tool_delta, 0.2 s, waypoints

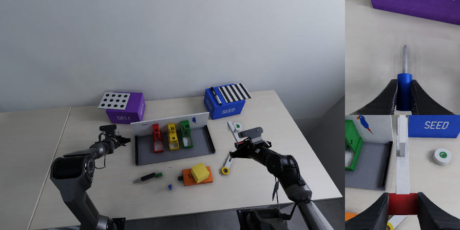R 267 665 356, -18 71 68, 97 -1 26, 31. L -328 832 489, -8 76 64, 99 0 13, 15. Camera 874, -2 79 62, 100 3 0

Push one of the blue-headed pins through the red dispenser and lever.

R500500500500500500474 L504500494500500500485
